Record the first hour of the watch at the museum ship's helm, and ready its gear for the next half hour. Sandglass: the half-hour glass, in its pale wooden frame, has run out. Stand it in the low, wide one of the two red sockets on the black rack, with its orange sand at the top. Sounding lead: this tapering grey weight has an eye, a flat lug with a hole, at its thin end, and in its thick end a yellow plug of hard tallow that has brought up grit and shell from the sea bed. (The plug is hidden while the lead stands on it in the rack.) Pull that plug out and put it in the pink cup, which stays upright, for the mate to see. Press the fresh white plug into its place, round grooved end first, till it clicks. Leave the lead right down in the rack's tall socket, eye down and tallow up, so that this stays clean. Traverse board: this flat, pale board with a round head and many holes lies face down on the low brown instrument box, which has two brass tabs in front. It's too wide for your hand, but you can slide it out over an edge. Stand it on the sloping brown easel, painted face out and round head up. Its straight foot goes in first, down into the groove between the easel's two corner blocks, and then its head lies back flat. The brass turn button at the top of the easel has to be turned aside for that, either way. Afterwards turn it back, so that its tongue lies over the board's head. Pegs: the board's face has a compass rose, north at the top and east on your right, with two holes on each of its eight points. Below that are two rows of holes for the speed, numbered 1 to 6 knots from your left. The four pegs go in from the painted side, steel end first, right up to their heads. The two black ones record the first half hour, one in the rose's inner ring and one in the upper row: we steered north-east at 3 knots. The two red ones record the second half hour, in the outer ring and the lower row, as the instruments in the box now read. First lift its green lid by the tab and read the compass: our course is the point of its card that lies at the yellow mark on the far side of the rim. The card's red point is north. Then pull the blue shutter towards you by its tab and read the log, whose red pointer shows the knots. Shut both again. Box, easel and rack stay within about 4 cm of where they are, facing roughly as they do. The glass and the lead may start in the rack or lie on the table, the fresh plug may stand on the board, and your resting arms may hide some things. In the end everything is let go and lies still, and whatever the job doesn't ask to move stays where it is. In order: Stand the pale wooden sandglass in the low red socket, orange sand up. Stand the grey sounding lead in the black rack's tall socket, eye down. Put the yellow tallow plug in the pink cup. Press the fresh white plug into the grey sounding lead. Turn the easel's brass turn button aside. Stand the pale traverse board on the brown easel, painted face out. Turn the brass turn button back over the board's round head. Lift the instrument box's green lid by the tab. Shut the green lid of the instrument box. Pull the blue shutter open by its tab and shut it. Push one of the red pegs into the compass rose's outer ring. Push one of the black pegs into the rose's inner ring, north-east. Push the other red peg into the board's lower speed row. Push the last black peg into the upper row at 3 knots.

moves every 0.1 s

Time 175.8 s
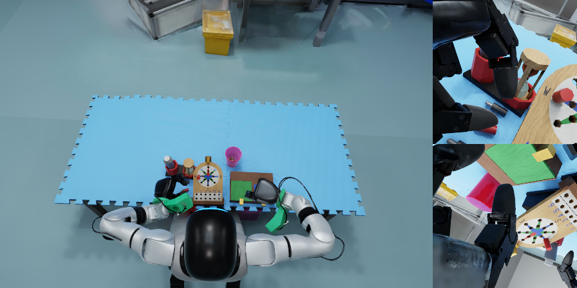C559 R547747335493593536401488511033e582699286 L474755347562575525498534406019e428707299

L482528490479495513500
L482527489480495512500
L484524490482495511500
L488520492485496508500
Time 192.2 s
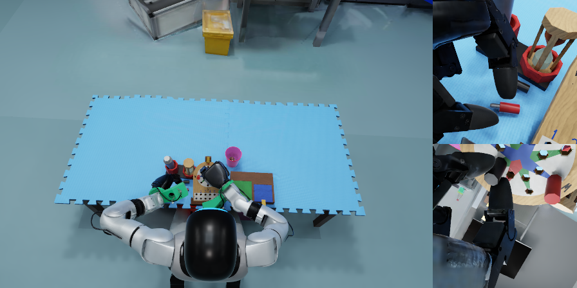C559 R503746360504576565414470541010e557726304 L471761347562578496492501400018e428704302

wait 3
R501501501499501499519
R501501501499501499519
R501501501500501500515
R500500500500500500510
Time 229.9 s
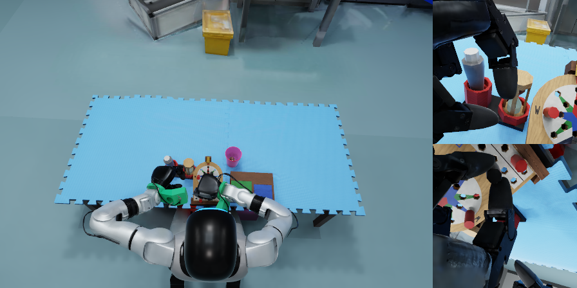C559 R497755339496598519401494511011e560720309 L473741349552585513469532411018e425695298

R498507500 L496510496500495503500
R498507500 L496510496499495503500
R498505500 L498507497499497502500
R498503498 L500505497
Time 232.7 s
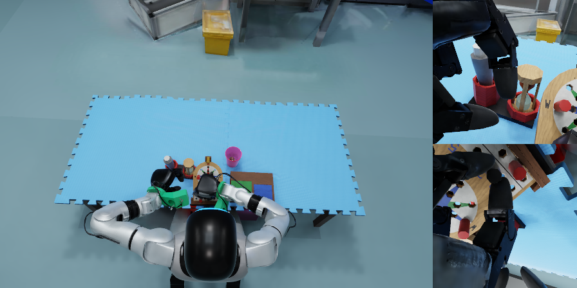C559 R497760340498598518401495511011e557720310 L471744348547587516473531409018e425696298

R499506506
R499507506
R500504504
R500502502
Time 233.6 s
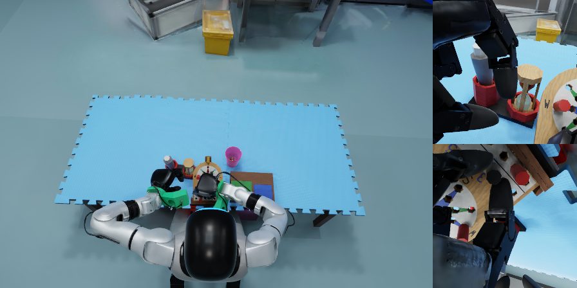C559 R497762342498598518401496511015e556721310 L471744348547587516473531409018e425696298

R500499501500500500510
R500499500500500500508
R500499500500500500507
R500499500500499500506
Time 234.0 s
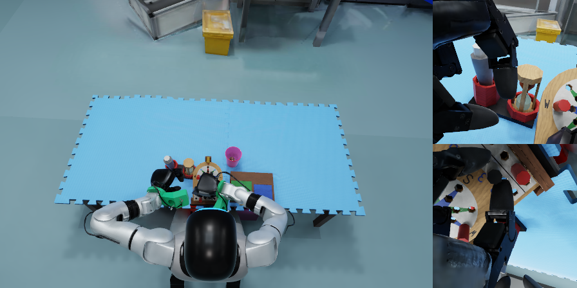C559 R497762342498598518401496511019e556720310 L471744348547587516473531409018e425696298

R500499500500499500505
R500499500500500500505
R500500500500500500505
R500500500500501500505
R500500500500500500505
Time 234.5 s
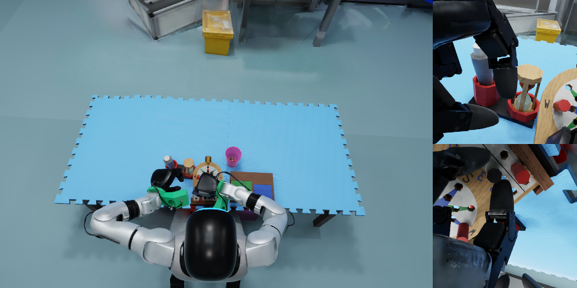C559 R496761342498598518401496510019e556720311 L471744348547587516473531409018e425696298

R500493494500500500505 L490494502500501500508
R500487488500500500505 L479488504499501500508
R503480487500500501505 L469482507499502500524
R505478490500500501505 L468477509500502499523
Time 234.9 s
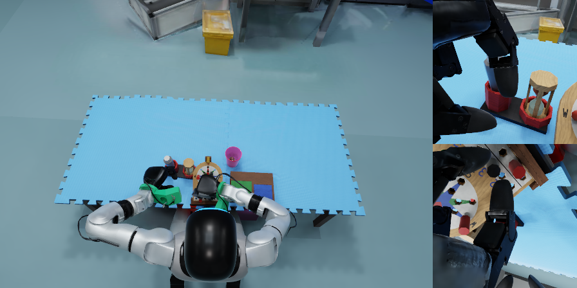C559 R497757339498598519401496510019e559720309 L463741349547587513472529409026e423692294

R505482493500500501505 L473479508501502499519
R512482498500500501505 L473478507501502499523
R520481502500500501505 L470477507500502499519
R522483504499499501505 L470478508501501499515
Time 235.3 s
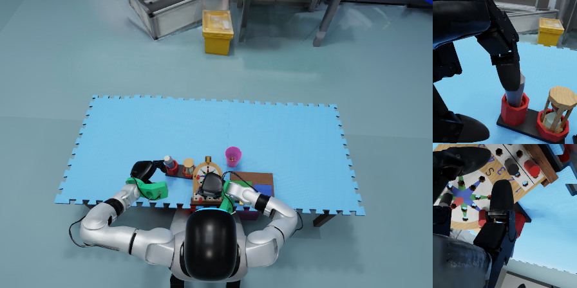C559 R503751339499598520401497510019e564716308 L453735351548587511469528409043e422687290

R524483505499498501515 L474479507501501499510
R530484507499499502515 L476480506501500499508
R534484508499500501513 L476480506501500500506
R534484508499500502519 L484485505501499500506
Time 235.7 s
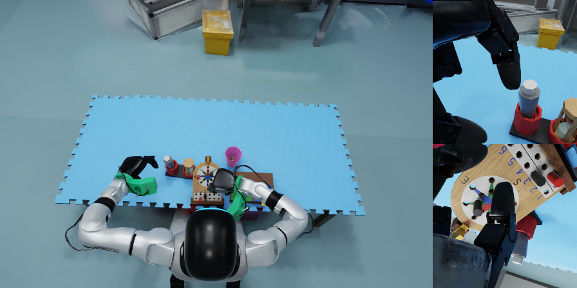C559 R512747340499598519400497509027e570711306 L447730352548587510468528409047e422686289

R534483508499500502517 L491490504502499500505
R535483508499501502514 L496493503502499499505
R535482508499501502519 L497494503502499499505
R536482508499502501516 L497495503502498500505
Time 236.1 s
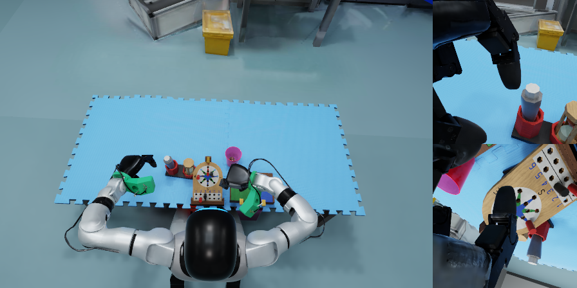C559 R526741343499598519400497509042e575703302 L445729353549587510468528410048e422685289

R535482507500502501513 L497496503
R536481506500503502510 L498496502
R535481506500503502507 L499497502
R532482505500503502506 L499498501
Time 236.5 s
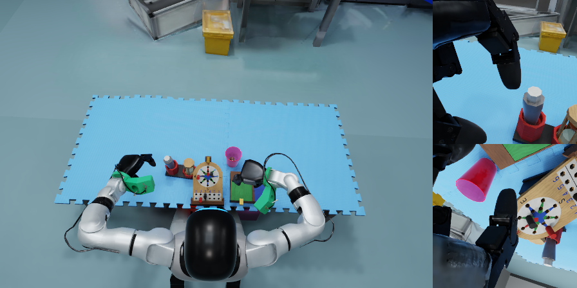C559 R538736344500598519401498511048e578698300 L445728353548587511469529409048e422685288

R524486504500502502505
R520488503500503502505
R518489503500503501505
R517490503501503501505
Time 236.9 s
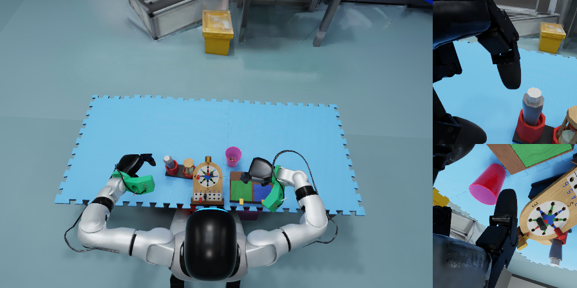C559 R544733345500598519401498511048e578695299 L445728353548587512469529410048e422685288

R514491503501503501505
R512492503501503501505
R512493503
R512493503
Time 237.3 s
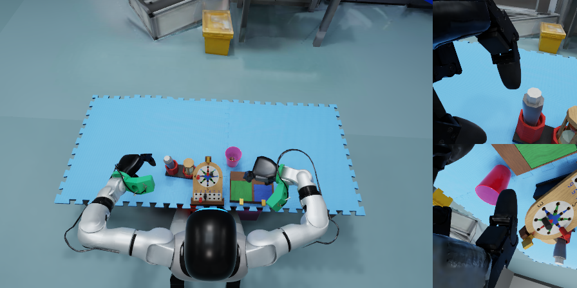C559 R547732345500598519401497512049e579694298 L445728353548587512469529410048e422685288

R513493503
R511493502
R509495502
R506496502
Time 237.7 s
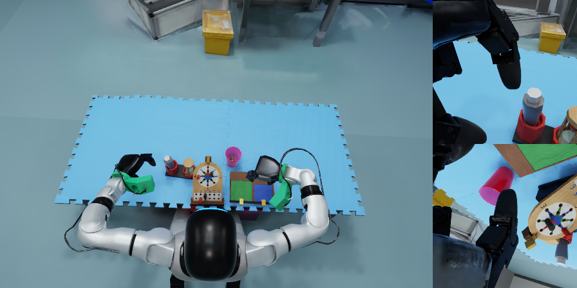C559 R549731345500598519401497512049e579694298 L445728353548587512469529410048e422685288

R505496502
R504496502
R503496502
R502497502
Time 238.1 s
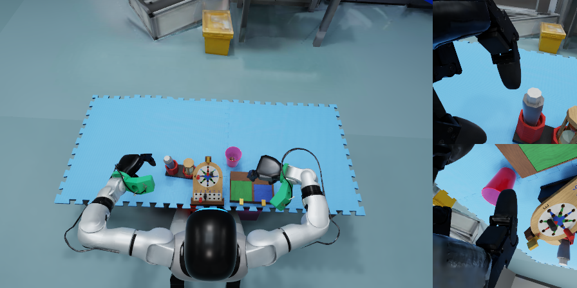C559 R550730345500598519401498513049e579694298 L445728353548587512469529410048e422685288

R501498501
hold
hold
hold
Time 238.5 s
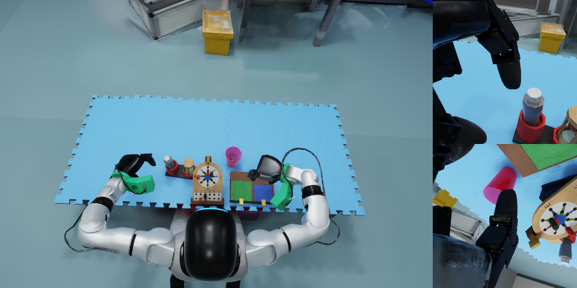C559 R550730345500598520401497514049e579693298 L445728353548587512469529410048e422685288

hold
hold
hold
hold
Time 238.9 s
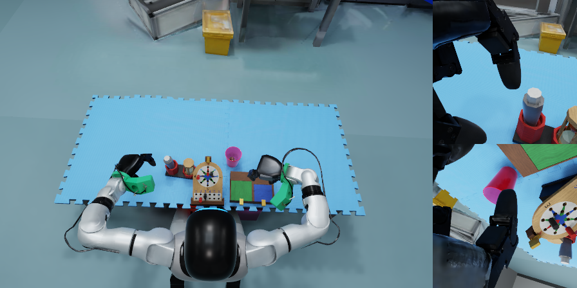C559 R550730345499598520401497514049e579693298 L445728353548587512469529410048e422685288

hold
hold
hold
hold
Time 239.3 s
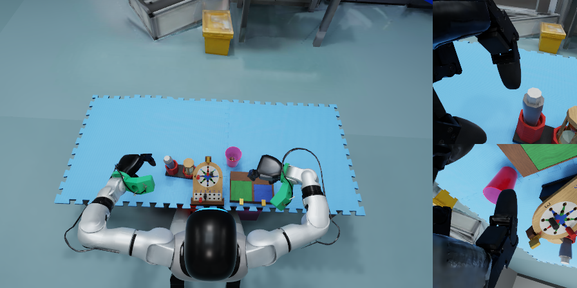C559 R550730345499598520401497514049e579693298 L445728353548587512469529410048e422685288

hold
hold
hold
hold
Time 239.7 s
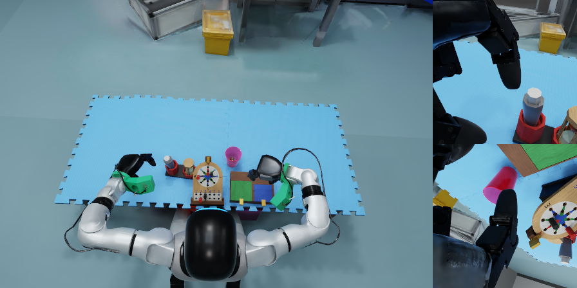C559 R550730345499598520401497514049e579693298 L445728353548587512469529410048e422685288

done
